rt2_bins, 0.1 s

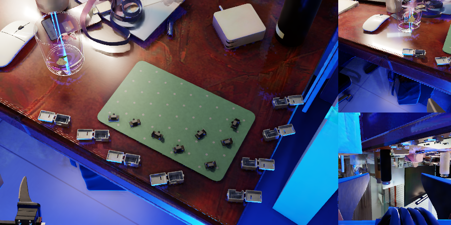R 243 -295 86, 91 25 -33, -26 97 3, 79. L 254 232 85, 94 2 -34, 0 -100 -7, 80. Camera 0 1 704, 52 -2 -85, 1 -100 3

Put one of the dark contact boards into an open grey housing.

0 130 132 128 125 130 151 49 133 111 128 127 133 132 44
